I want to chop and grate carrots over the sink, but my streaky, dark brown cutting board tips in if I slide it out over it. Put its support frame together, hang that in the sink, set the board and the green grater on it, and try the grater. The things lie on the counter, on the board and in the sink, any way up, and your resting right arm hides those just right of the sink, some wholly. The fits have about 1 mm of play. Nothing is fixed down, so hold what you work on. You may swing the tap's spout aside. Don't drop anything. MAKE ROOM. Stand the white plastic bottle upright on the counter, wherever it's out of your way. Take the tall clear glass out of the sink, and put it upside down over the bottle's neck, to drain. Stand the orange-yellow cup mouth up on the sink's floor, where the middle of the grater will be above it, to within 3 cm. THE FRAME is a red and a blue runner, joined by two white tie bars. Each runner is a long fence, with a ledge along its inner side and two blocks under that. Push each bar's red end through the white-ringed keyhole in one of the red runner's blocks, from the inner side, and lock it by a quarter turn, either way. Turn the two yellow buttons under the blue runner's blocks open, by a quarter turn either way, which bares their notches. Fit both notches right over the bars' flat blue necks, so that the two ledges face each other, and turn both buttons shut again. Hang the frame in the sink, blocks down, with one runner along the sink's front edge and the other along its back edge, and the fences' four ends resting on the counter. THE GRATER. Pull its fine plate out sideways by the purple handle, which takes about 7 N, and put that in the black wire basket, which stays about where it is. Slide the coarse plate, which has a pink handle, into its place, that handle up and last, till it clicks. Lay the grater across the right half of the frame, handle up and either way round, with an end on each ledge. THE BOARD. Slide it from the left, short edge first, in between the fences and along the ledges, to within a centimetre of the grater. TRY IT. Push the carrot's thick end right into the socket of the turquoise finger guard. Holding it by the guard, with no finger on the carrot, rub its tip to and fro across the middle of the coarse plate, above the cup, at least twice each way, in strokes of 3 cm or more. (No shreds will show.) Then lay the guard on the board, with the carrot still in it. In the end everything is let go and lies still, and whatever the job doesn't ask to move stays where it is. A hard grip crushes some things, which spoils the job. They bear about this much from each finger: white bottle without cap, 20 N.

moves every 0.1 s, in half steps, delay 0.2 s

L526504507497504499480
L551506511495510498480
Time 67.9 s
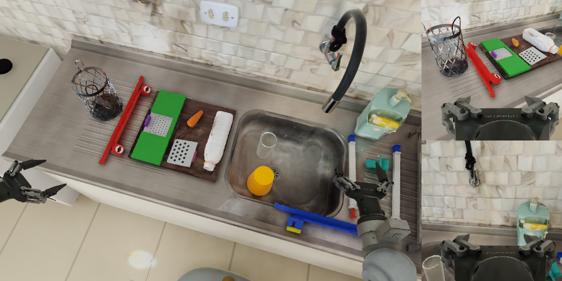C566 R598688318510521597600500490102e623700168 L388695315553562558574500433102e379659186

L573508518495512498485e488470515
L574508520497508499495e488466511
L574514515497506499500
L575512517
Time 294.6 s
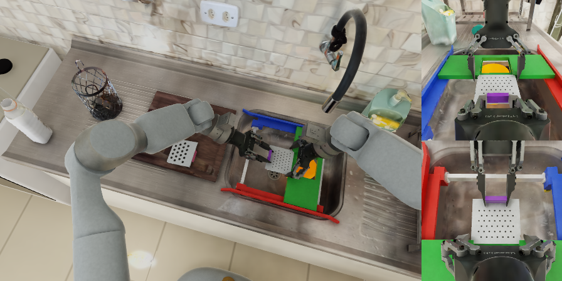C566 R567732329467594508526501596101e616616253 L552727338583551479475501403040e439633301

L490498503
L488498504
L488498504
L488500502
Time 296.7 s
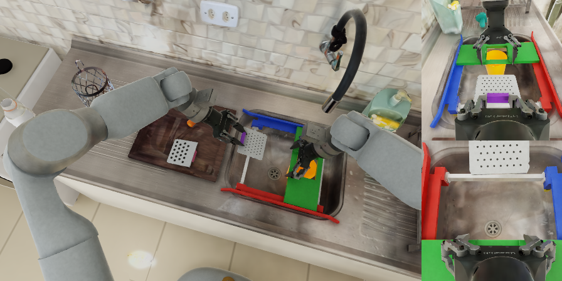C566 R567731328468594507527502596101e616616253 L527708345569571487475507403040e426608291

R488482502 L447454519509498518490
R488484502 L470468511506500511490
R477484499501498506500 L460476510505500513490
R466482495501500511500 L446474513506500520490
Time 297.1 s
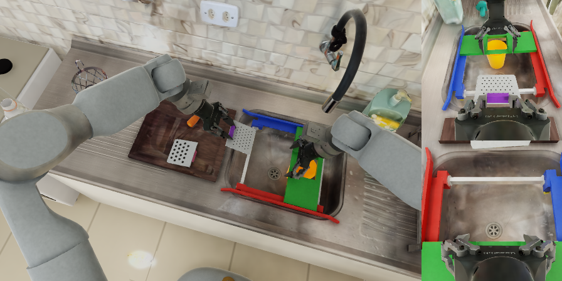C566 R566730328467594508527502596101e617615252 L518702348561579491474509404040e423602287

R460480494502500512500 L445456520510498519490
R471486497502500508500 L466472513507500514490
R463488495503500510500e501496497 L463476511506500515490
R451488492503500514500e506500494 L448472514506500520490
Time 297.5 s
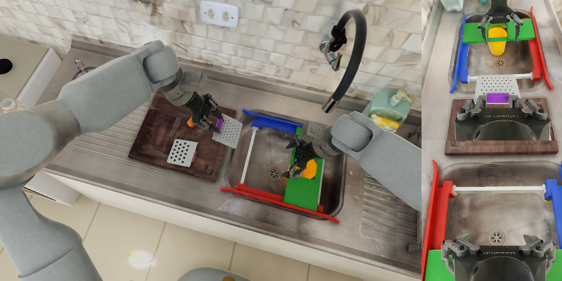C566 R562727327462592508528503596101e618615251 L508697351552585495474510404040e422597284

R445490486504500516500 L441458520509498520490
R462492493504500512500 L463472515507500512490e493486488
R459496490502500512500 L462474513507500512490e493488488
R449494498506502515500 L449470515508500519490
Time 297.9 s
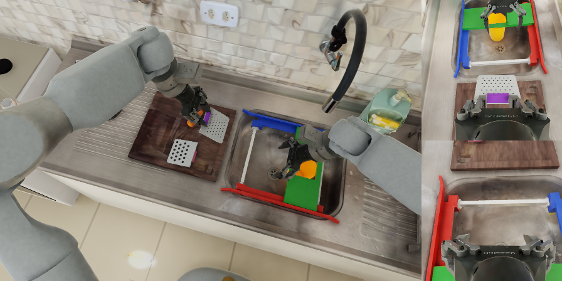C566 R554726326454588511529503596101e619616250 L497690354540592499472511405040e422591280

R440496493506502515500 L441458522509498522490
R458496493504500512500 L465472514505498513490
R457494496504500512500 L462474513505500513490
R452492498505502513500 L446472517506500520490
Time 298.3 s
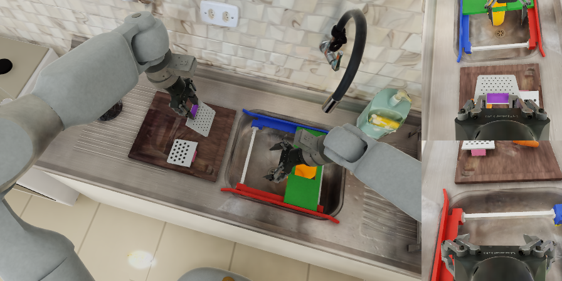C566 R546726325448584514530502595101e621618249 L488685356529596503471512405040e422587277

R438492494506500515500 L441458522509500522490
R457494496504500512500 L463472515507500514490
R460494496505500509500 L463474515506500515490
R452490503507502512500 L446470517506500520490
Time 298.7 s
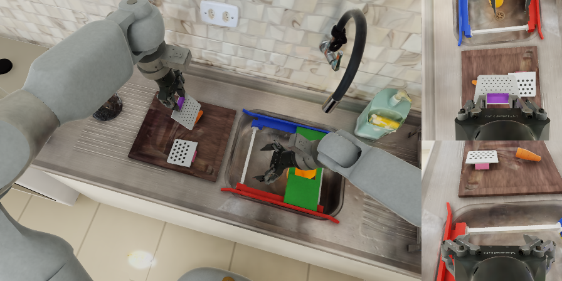C566 R538726325441579518531502595101e622621249 L478680359518598507469512406040e424583275

R438490499507500514500e505532502 L440458523509500520490
R458494497505500509500e505526502 L461472516507500512490
R458492497503500510500 L463476515506500515490e527478490
R453486505505500509500 L447470519507500521490e536474490
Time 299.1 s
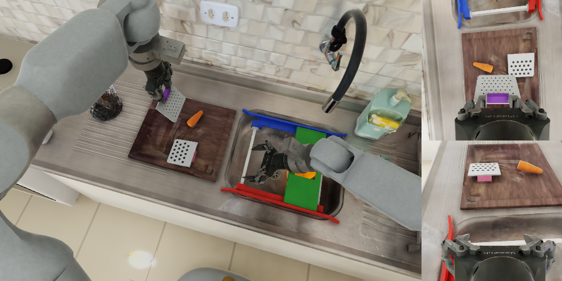C566 R530725326436574522532500595101e623625250 L468674362506599511468513406040e426580273

R442486501506500511500 L439460526508500523490
R454488499504498507500 L459474517506500515490
R457490500503498505500 L459476517506500515490
R451486506504500507500 L448470521506500520490
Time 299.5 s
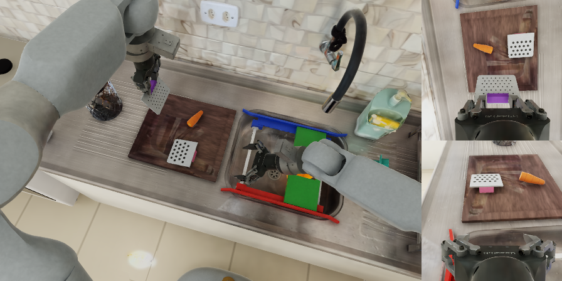C566 R521724326432569524533499594101e622629251 L457668366492598516466512407040e432575271

R442484506505498509500 L439464526508500523490e537482494
R460490501503498505500 L460476519506500515490e536482495
R460488505502498504500e488518511 L458478520504500516490
R453484509502498504500e485520515 L442476524505502522490
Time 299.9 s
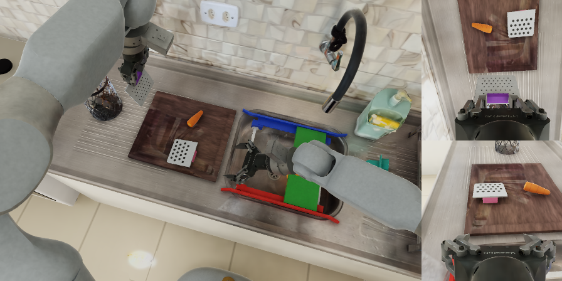C566 R514723327430567525533499595101e620630253 L447663370481596519464511407040e435573270

R439482509503498505500 L435472527506502524490
R461486507 L462482518506500515490
R461490507501498502500 L458486520506500515490
R455490513501496502500 L445486524505502522490e531494504
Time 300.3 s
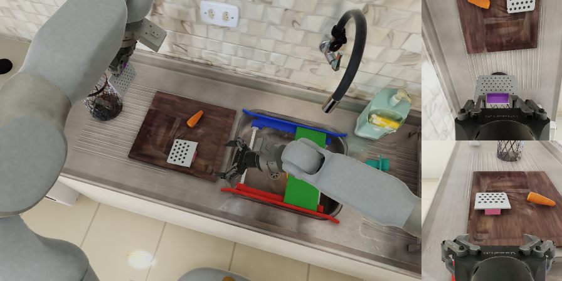C566 R505721328428565525532498595101e616633256 L436658374467592523462509408040e440572270

R441488513 L431484527506502524490e532498506
R463490511 L457488518504502516490
R464492510497498499500 L455494517504502516490
R459492513497496499500e471520518 L446498526504504520490
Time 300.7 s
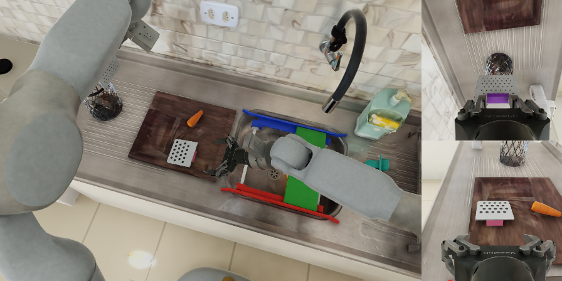C566 R497720330427564524530498595101e611634260 L425655379455586527459507409040e444572271

R452488512e469524519 L440502523505502522490
R463490508 L457502518504500516490
R470494507500498500500 L469502514502500512490
R471494509 L469504514502502512490
